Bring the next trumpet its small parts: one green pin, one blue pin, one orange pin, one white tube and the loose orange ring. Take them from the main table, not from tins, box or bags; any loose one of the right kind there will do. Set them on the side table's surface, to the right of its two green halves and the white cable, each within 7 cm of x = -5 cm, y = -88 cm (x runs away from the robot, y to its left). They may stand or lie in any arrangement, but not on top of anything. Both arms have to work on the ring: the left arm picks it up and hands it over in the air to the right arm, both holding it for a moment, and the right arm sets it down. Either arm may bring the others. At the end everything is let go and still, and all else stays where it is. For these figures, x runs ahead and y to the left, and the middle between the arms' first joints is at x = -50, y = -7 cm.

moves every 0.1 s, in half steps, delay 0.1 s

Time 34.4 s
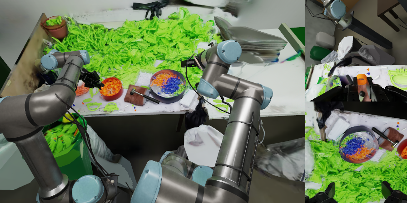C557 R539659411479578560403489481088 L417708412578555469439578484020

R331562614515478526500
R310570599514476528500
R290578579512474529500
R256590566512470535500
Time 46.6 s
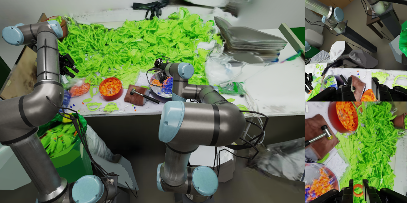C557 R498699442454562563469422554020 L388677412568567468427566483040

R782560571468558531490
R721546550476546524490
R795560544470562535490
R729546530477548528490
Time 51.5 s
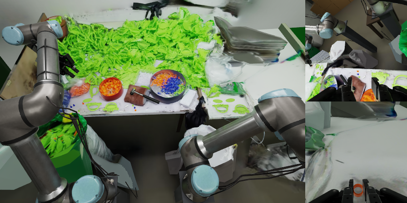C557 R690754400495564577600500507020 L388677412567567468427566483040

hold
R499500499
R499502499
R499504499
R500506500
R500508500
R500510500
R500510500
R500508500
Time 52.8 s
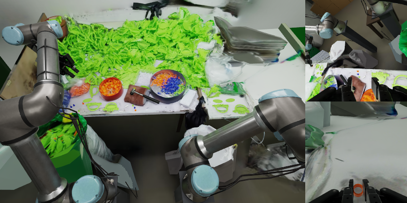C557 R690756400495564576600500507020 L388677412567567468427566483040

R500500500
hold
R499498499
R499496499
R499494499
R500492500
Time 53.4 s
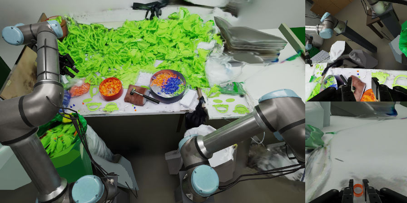C557 R690756400495564577600500507020 L388677412567567468427566483040

R500492500
R501492501
R501492501501500499514
R501494501501500499510
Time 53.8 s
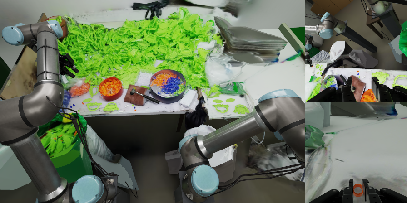C557 R690756400495564576600500507020 L388677412567567468427566483040

R501494501501500499510
R501494501500500500510
R500496500500500500505
hold
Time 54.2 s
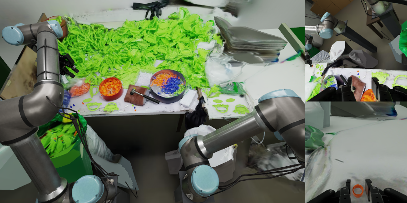C557 R690755400495564577600500507030 L388677412567567468427566483040

hold
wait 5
R500492500
R500482500
R500464500
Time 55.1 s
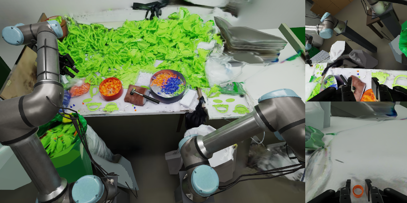C557 R690755400495564577600500507030 L388677412567567468427566483040

R500450500
R497434500495488494500
R496424498488474487500
R490418498483462481487
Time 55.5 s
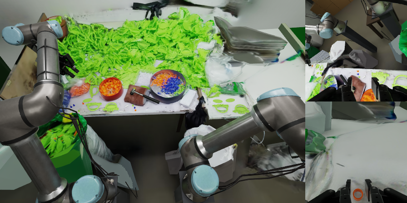C557 R690750400494565576600499508030 L388677412567567468427566483040

R486414496480454478487
R479412494479450476487
R473412494477450475490
R466414492477448475500
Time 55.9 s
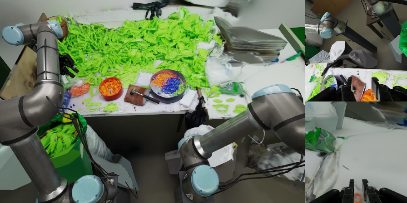C557 R688740400488571569596492526018 L388677412567567468427566483040

R460416490477448475500
R455420489477448475500
R450422488477448475500
R446426487476448473500
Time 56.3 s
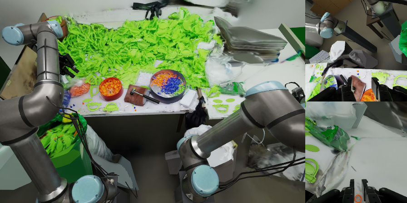C557 R684730399482579558587486547017 L388677412567567468427566483040

R443428487476448473500
R441430485476448473500
R440432486477446475500
R439434485477446475500
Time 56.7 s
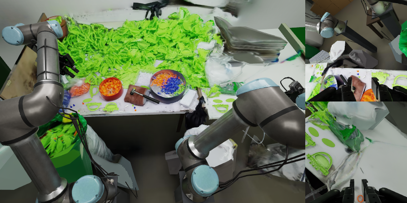C557 R677721397480586546573482566017 L388677412567567468427566483040

R437434486477446475500
R453450489483460481500
R466466492488472487500
R482480495493484493500
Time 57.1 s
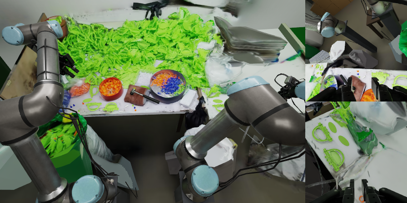C557 R670714396480592534556482581017 L388677412567567468427566483040

R492490497496492496500
R497494500
hold
hold
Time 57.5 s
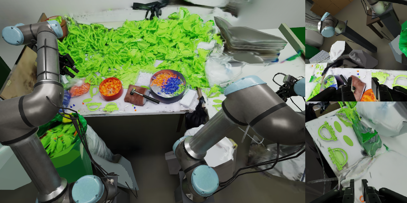C557 R668712395481593531551483584017 L388677412567567468427566483040

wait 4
R493502507500498500500
R472506525500490500500
R439512554499478496500
R395522587499464493500
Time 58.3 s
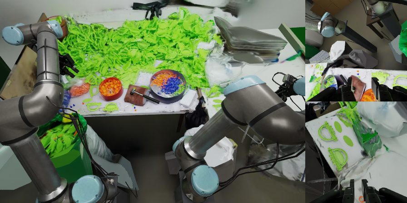C557 R667712396481593530550483585017 L388677412567567468427566483040

R347530619496446490500
R297538645497432487500
R328530617496442490500
R291534626497432487500
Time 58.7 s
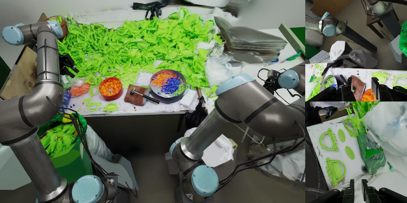C557 R651715410479594525532482593017 L388677412567567468427566483040

R251540629498420486500
R291534602498434489500
R244538606498422486500
R306528573499442490500
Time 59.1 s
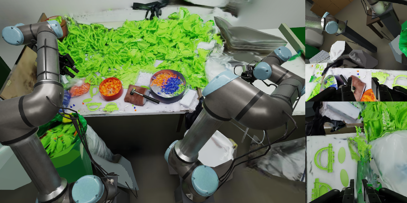C557 R625719425478596518502482598017 L388677412567567468427566483040

R251534578499426487500
R308528555499442490500
R244534555499424487500
R301528537501442489500
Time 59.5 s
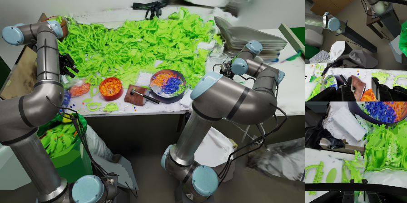C557 R599723434478597511474483595017 L388677412567567468427566483040

R237536532501422486500
R296528520501440489500
R234534510501422486500
R294526503501440489500
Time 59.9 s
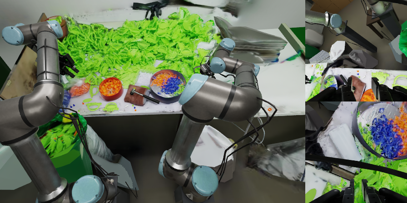C557 R571726439481598506448485584017 L388677412567567468427566483040

R237532487502422487500
R298526483502440490500
R247532465502424487500
R209536439504412486500
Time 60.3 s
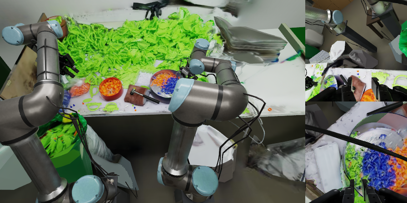C557 R543730438485599502425488566017 L388677412567567468427566483040

R261530444504426489500
R236532421504416486500
R310524436502440490500
R288526415504430489500
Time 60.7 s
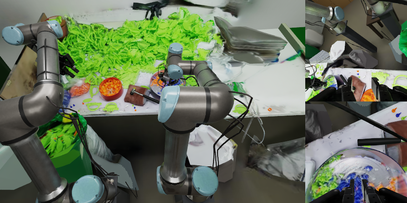C557 R512733432490600499408491538017 L388677412567567468427566483040

R277528396504426489500
R320524411503440492500
R315524396505436490500
R327524392505438490500
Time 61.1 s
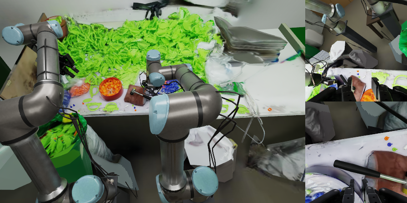C557 R487736422495600498401495510017 L388677412567567468427566483040

R335522389505438490500
R359520398503446492500
R393514418503458495500
R433510445502472496500
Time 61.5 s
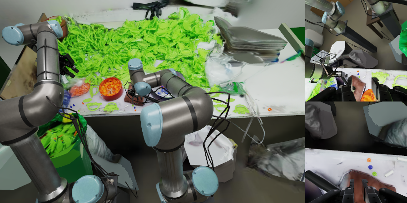C557 R467739409499600499401499486017 L388677412567567468427566483040

R462506467501484499500
R481504482500492500500
R492502491
R496502496
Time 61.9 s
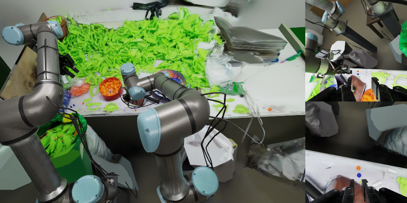C557 R461739404500600500403500477017 L388677412567567468427566483040

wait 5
R502508493
R502514485
R503524479
R503528476
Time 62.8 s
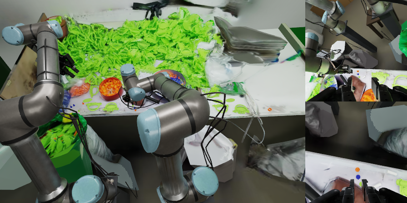C557 R461741403500600500403499476017 L388677412567567468427566483040

R501534477
R501538480
R501540486
R501544489
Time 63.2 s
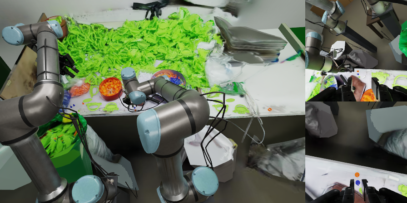C557 R461744400499600500403499476017 L388677412567567468427566483040

R501546492
R500548494
R502548496
R500548497
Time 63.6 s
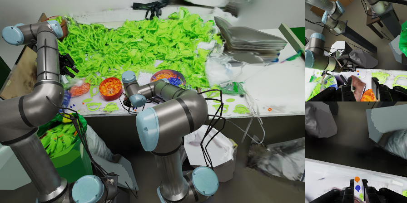C557 R461749399499600500403499476017 L388677412567567468427566483040

R501542499
R501538499
R501530499
R501522499
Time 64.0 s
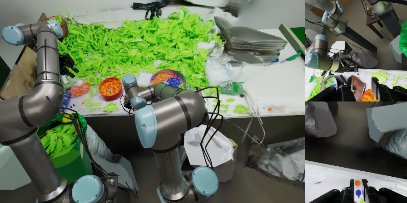C557 R461754399499600500403499476017 L388677412567567468427566483040

R500516500499500499483
R500510500499500499483
R500506500499500499483
hold
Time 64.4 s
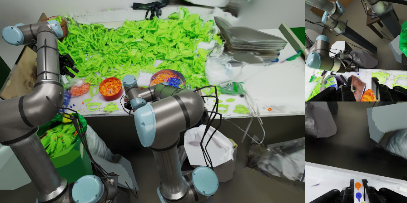C557 R461756399500600500403499476011 L388677412567567468427566483040

hold
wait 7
R501492499
R501484499
R501466499
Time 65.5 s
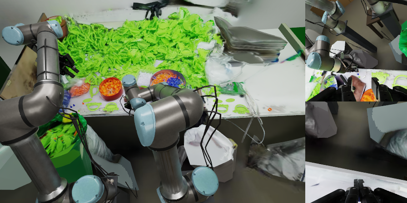C557 R461756399500600499403500476003 L388677412567567468427566483040

R503448500
R504428502
R506416500503502500497
R513408499
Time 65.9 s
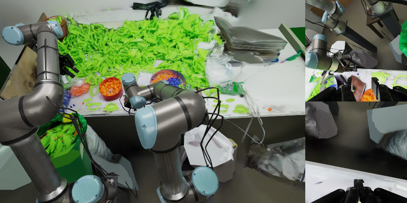C557 R461751399500600499403500476003 L388677412567567468427566483040

R519404497503504500497
R529406496
R536406492501506501497
R546410492
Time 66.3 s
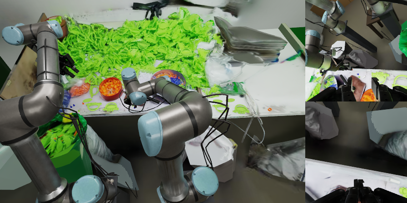C557 R463741398500600500403500477003 L388677412567567468427566483040

R550414490
R556418488500504500497
R562422485500504500497
R565426486500506500497
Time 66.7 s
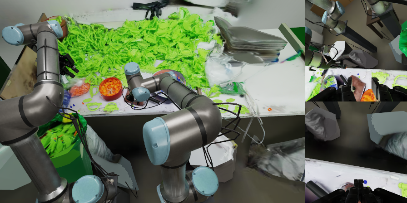C557 R469730397500600500402500479003 L388677412567567468427566483040

R568428483
R570430483
R572432482500506500497
R556450485
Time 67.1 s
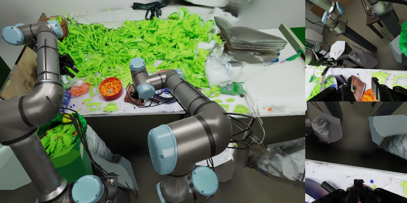C557 R477722395500600500402500481003 L388677412567567468427566483040

R539466490
R523480493
R513490497
R507494499
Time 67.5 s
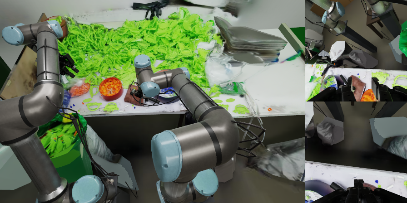C557 R482717394500600500401500483003 L388677412567567468427566483040

R504496499
hold
hold
hold
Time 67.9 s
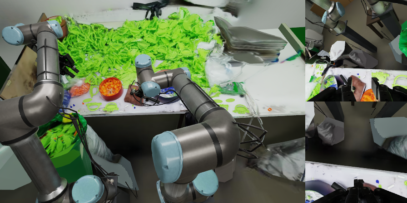C557 R483717394500600500401500483003 L388677412567567468427566483040

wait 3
R506502510
R530502537
R570506577
R624508622
R687514663500504500498
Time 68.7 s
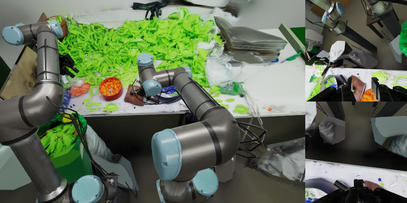C557 R486717398500600500401500483003 L388677412567567468427566483040

R663512636
R717518655
R669514612
R734522632500504500497
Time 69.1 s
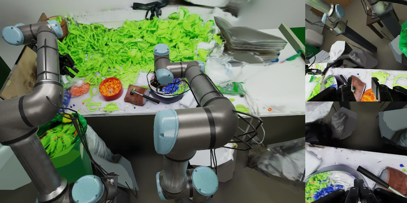C557 R507718415500600500401500485003 L388677412567567468427566483040

R685518598
R766526614
R712522585
R796530591500504500498
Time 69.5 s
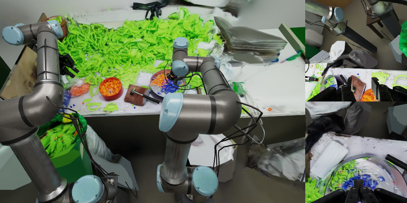C557 R532720429500600500401500486003 L388677412567567468427566483040

R734526563
R820536557500506500498
R751530537
R833540521
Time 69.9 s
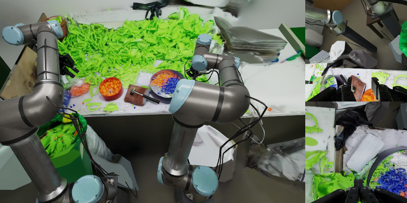C557 R564724438500600500401500487003 L388677412567567468427566483040

R759532509
R835544484500504500498
R758536481
R825548448500506500498
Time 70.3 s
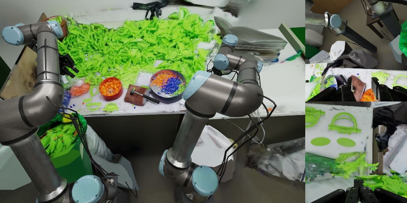C557 R600728440500600500401500489003 L388677412567567468427566483040

R747538453
R801546418
R728536432
R768544399500504500498
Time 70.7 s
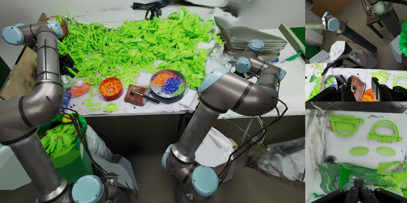C557 R634732434500600500400500491003 L388677412567567468427566483040

R702536418
R729542391
R730544377
R682536398
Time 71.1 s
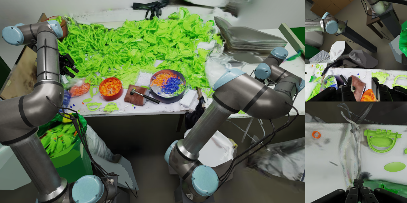C557 R661737423500600500400500492003 L388677412567567468427566483040

R666534398500502500498
R625528418
R586520443
R553514464
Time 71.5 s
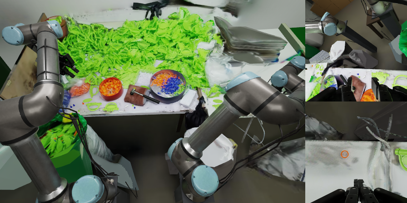C557 R682741411500600500400500493003 L388677412567567468427566483040

R529508482
R515506492
R506504498
hold
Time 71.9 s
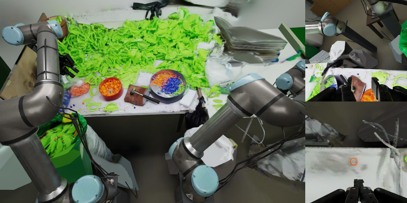C557 R687742407500600500400500493003 L388677412567567468427566483040

R497500503
R496498504
R496498504
R496498504
R496498504
hold
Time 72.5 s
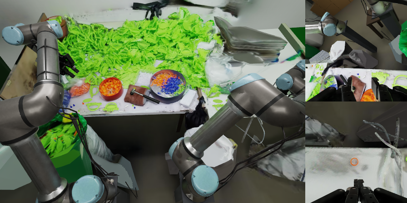C557 R688742408500600500400500493003 L388677412567567468427566483040

hold
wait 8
R504510499
R507520499
R508530501
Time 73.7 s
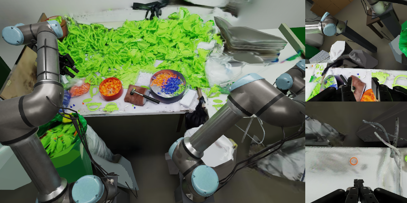C557 R687742408500600500400500493003 L388677412567567468427566483040

R507540499
R506544500
R504546499
R503548500
